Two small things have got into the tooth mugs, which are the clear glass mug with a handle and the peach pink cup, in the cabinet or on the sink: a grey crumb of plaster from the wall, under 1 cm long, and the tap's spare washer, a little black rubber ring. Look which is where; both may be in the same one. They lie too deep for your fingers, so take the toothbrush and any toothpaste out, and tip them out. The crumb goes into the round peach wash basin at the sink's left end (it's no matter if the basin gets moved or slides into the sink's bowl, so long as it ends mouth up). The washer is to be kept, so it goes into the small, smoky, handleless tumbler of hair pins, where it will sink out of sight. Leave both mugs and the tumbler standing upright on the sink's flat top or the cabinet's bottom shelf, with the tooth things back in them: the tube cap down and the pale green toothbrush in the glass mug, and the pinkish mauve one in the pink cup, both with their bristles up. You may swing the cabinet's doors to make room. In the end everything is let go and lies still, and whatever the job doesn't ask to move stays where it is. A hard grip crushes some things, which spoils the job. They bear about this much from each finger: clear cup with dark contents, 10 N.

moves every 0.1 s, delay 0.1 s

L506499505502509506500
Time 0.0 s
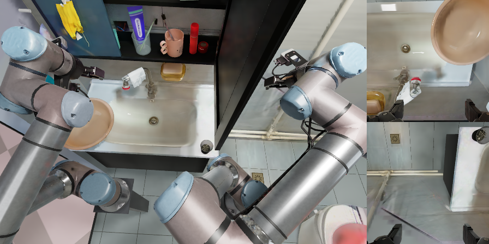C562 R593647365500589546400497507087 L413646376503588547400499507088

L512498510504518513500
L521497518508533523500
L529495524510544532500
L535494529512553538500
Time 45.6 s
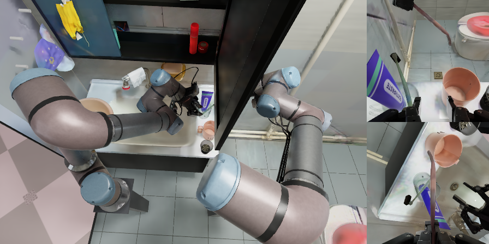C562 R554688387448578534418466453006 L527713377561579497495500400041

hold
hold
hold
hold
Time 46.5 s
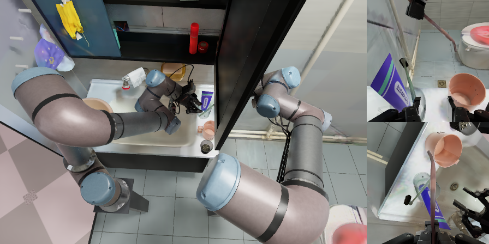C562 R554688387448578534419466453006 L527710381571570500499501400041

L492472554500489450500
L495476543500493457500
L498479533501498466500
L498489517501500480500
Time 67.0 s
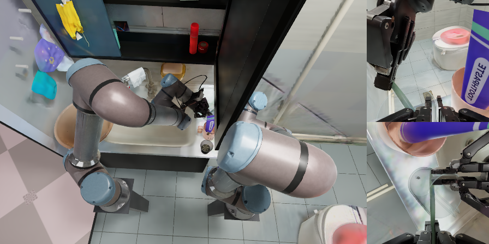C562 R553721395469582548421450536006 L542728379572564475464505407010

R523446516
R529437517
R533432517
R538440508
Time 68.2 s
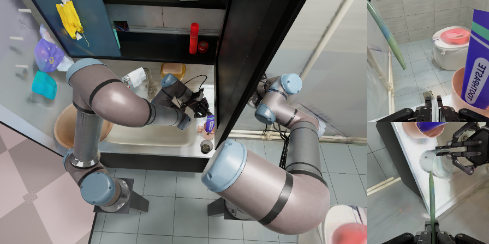C562 R574697395470582549421450535006 L542728379572564475464505407010

hold
hold
hold
hold
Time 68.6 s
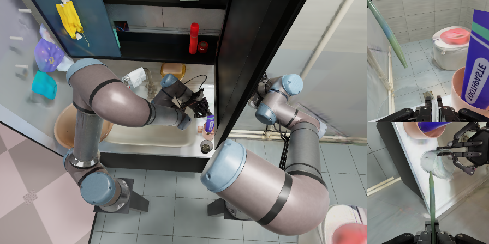C562 R574697395469582549421450535006 L542728379572564475464505407010

hold
L493492500
L486484501500500501491
L468475500500500504491
L451468498500500506491
L429468494500500509491
L412470491501500511491
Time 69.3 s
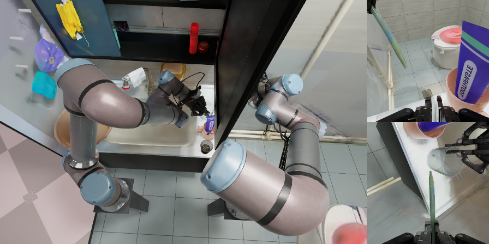C562 R574697395469582549421450535006 L536723379571566475463504407010

L400473487501500513491
L394475485501500514491
L392477484500501514491
L392477484500501514491
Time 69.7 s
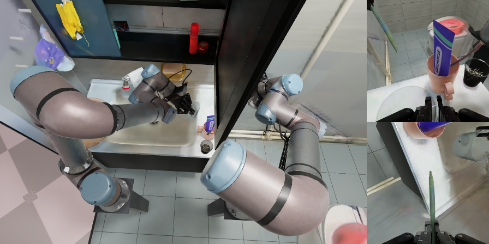C562 R574697395469582549421449535006 L514716376564573476463501407010

L392477484500501514491
L392477483500500514491
L393476483501500515491
L393476483501500516491
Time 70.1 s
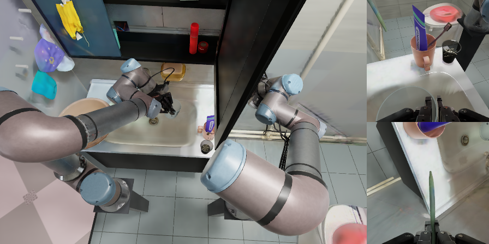C562 R574697395469582549421450535006 L485710372554581475463496407010

L394475482501500518491
L395473481501500519491
L396470481501500521491
L396469481502500523491
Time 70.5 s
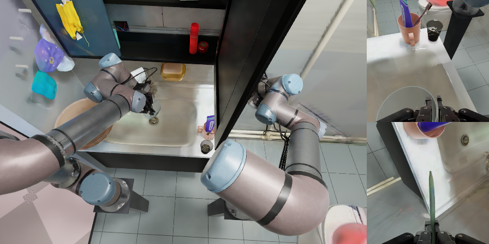C562 R574697395469582549421450535006 L460704368541588476464491407010

L396471481502500524492
L397473481502500524492
L397485483501500523491
L398497485501499522491
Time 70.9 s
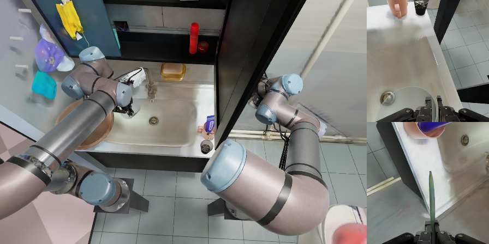C562 R574697395469582549421450535006 L438698364525594477466487407010

L399515489501498520492
L400530491501497518492
L401541492501496517492
L401548493501495517492
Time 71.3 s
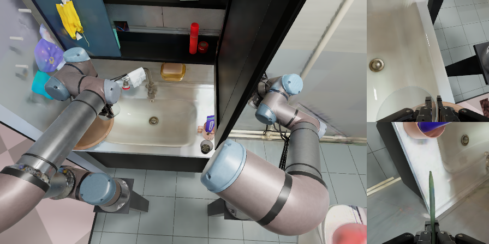C562 R574697395469582549421450535006 L411701361507597479471482406010

L402550493501495517492
L402551493501495517492
L407551494500496519492
L412550494500496520492
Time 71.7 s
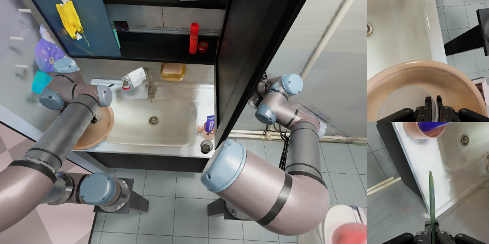C562 R574697395469582549421450535006 L388713360494598480477479405010

L431549494500497526492
L449548495500497531492
L473541496500498536492
L491534498500499540492
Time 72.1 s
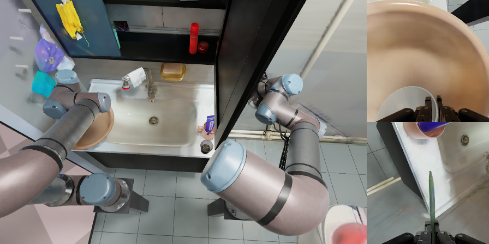C562 R574697395469582549421450535006 L373724358477595479484475405010

L501522499500500534492
L505512500500501528492
L504505500500501517492
L502501500500501508491
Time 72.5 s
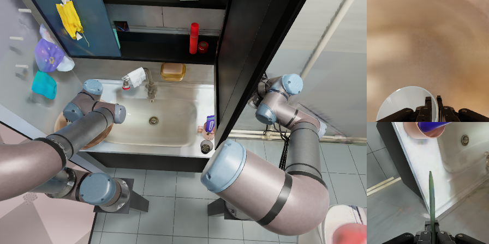C562 R574697395469582549421450535006 L372730358449583478493470405010

L501500500500500503491
hold
hold
hold
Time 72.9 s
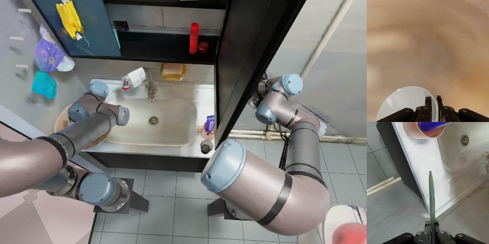C562 R574697395469582549421450535006 L372730358447582478494470405010

L501498499500500507491
L503496499500500513491
L506493500499500523491
L508490499499500531491
L510486500499501536491
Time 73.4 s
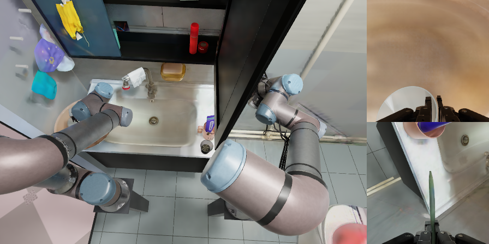C562 R574697395469582549421450535006 L373730358437574477498469405010

L511483501500501538491
L511478502500501538491
L511474502500501537491
L511470502500501535491
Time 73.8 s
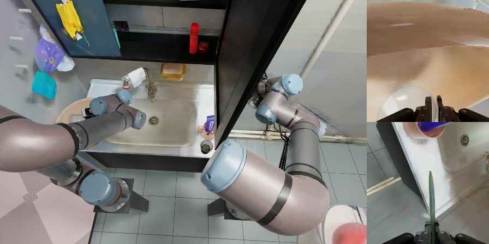C562 R574697395469582549421450535006 L376725358418551476508468406010

L511466502500501534491
L510467502500502532491
L510468502499501530491
L508475502499501523491
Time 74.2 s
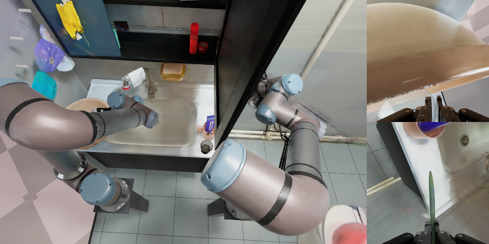C562 R574697395469582549421450535006 L378718358407526476516471406010

L506481502500501517491
L502493501500501506491
L499503501500501496491
L494519501500501480491
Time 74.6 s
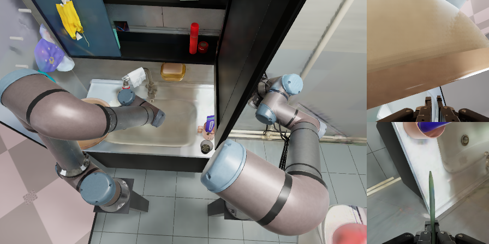C562 R574697395469582549421450535006 L380714358404515476519473406010

L490531500501501467491
L484541500501500451491
L482547500502500440491
L481540501502501434491
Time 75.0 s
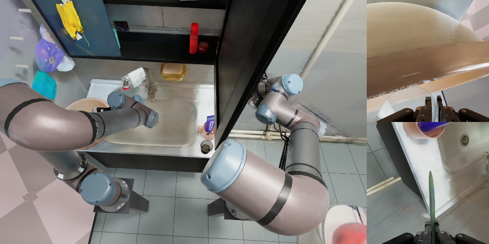C562 R574697395469582549421450535006 L377722358413543475511468406010

L481532502503501432491
L484518503504502439491
L486507503504502446491
L490499503504502464491
